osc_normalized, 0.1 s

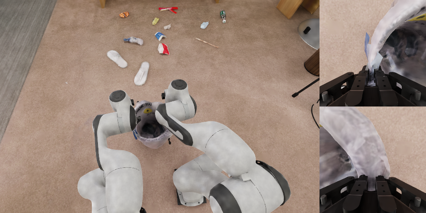R 322 -107 261, -2 10 -100, 12 -99 -10, 7. L 289 117 261, 0 -2 -100, 13 -99 2, 7. Camera -95 -31 1181, 47 -2 -88, -7 -100 -1

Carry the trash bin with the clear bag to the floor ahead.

[0.000, -0.001, -0.008, 0.000, 0.004, -0.007, 1.00, 0.000, 0.000, -0.008, -0.006, -0.007, 0.002, 1.00]
